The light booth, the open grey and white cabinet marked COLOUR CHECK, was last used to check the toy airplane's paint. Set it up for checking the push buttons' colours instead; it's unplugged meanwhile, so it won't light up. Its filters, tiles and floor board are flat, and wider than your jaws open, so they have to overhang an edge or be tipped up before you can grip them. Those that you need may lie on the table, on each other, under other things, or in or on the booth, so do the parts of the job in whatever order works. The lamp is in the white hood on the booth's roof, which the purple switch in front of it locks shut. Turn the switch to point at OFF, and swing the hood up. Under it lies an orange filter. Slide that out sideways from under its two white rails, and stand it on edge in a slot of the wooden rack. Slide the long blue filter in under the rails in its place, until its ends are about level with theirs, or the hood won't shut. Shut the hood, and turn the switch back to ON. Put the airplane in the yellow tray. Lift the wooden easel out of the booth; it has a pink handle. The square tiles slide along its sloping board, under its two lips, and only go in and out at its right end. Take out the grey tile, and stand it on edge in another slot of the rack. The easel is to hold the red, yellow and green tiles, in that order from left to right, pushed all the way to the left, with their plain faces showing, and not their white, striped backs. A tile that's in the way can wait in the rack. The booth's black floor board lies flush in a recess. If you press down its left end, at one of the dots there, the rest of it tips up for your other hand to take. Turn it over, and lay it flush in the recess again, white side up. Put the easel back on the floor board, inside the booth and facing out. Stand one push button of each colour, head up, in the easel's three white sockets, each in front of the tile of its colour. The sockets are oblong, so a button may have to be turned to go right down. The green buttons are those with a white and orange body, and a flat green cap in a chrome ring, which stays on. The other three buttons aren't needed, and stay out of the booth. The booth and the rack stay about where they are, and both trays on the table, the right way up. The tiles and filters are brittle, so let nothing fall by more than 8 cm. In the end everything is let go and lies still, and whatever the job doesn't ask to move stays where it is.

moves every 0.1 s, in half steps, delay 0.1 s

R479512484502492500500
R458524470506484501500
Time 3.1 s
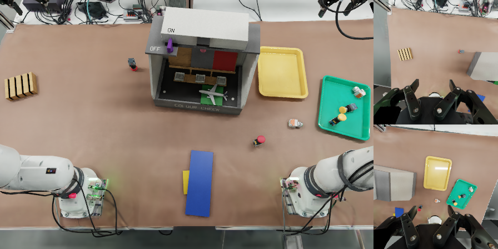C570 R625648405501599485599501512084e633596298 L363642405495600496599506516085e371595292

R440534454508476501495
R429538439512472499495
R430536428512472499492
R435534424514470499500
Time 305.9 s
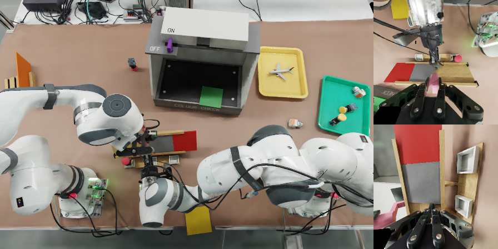C570 R450743308479547586503588453000e560643274 L452714309501600501400501490026e352594270

R492498497 L495524493
R492498497 L495524493
R492498497 L495524493
R492500499 L495524493
R492500499 L495524493
R492500499 L495524493
R494500499 L495524493
R494502499 L495524493
R496502500 L495524493
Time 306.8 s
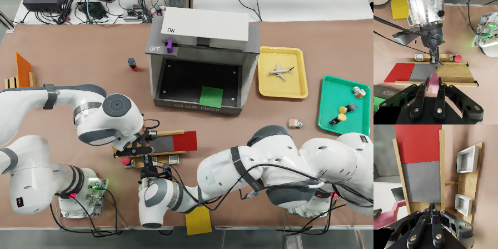C570 R450742307479547586503588453000e560643274 L452714309501600501400501490026e352594270

L495524493
L495524493
L495524493
L495524493
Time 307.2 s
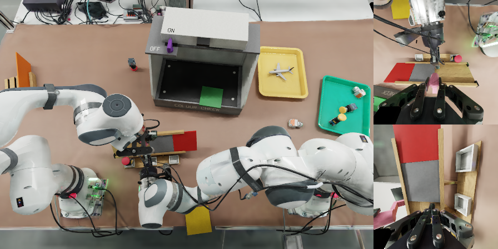C570 R449743307479547586502588453000e559644273 L452714309501600501400501490026e352594270

L495524493
L495524493
R495494493 L495524493
R489488487 L495524493
R489470465 L495524493
R493458447 L495524493
R506448432498504502500 L495524493
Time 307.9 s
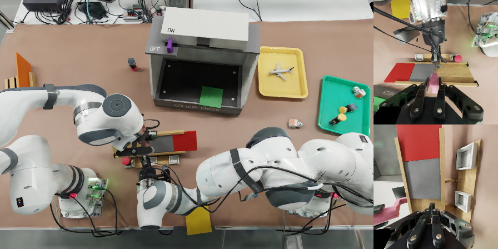C570 R447739303479546586501589454000e560643271 L452714309501600501400501490026e352594270

R521442426496508504500 L495524493
R540436431495516510514 L495524493
R556432439493522515500 L495524493
R565432448490526521506 L495524493
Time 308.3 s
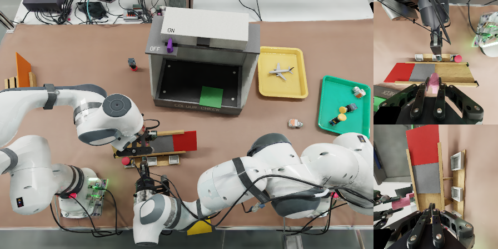C570 R451731292484546587494588453013e561640267 L452714309501600501400501490026e352594270

R573432452486526525494 L495524493
R578432461481528530500 L495524493
R583430467477530532500 L495524493
R584432477473532534506 L495524493
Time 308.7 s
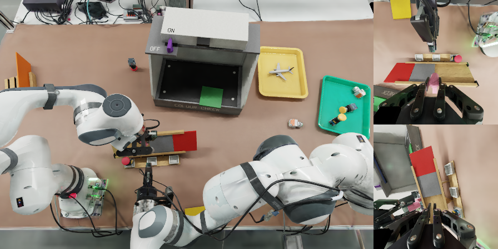C570 R459722284490552585474581447007e566633266 L452714309501600501400501490026e352594270

R584434485469532533506 L495524493
R581442495467532533508 L495524493
R576450501465532533500 L495524493
R570458504465532533505 L495524493
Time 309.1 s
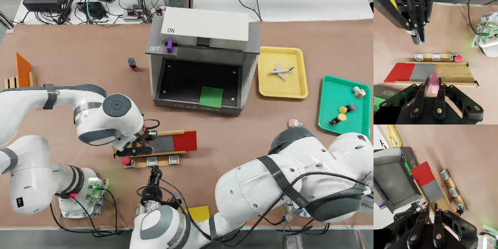C570 R466715282495562578455569443015e572623268 L452714309501600501400501490026e352594270

R566464506465532531500 L495524493
R564468508465534529505 L495524493
R562472508465536529500 L495524493
R561474509465538527505 L495524493
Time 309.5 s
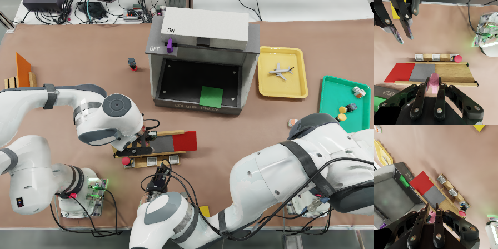C570 R473710282499575566437551442020e579615273 L452714309501600501400501490026e352594270

R561476509465538527500 L495524493
R561478511468540525500 L495524493
R559480513470542525500 L495524493
R559482515470544523500 L495524493
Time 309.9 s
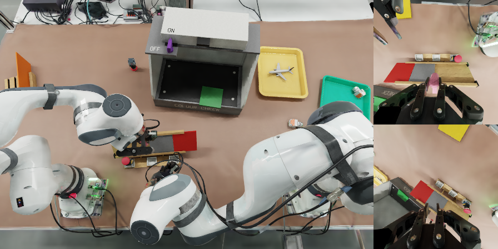C570 R479707283504586550419532451023e587608277 L452714309501600501400501490026e352594270

R559484515470546523500 L495524493
R559486515472546522506 L495524493
R559486517472546520506 L495524493
R559490517474548520507 L495524493
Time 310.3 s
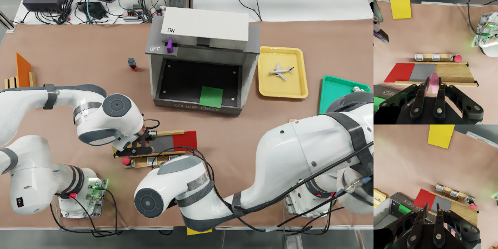C570 R484705285506593537409520465029e593604279 L452714309501600501400501490026e352594270

R559490517474550518500 L495524493
R559492519476550518500 L495524493
R556494521476550516500 L495524493
R556496523476552516500 L495524493
